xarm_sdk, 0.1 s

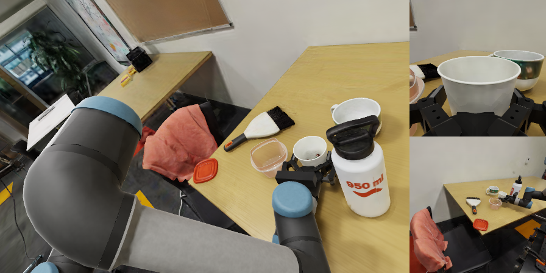R 622 -372 64, 99 10 -11, 10 -99 0, 85. Camera 199 -628 655, 45 69 -56, 47 -72 -51
arm.set_servo_cartesian([622.3, -372.1, 64.4, -179.7, -83.6, 5.5])
arm.set_gripper_position(848)

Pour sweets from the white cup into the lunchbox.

arm.set_servo_cartesian([623.6, -372.7, 61.3, -177.5, -83.5, 3.1])
arm.set_gripper_position(850)
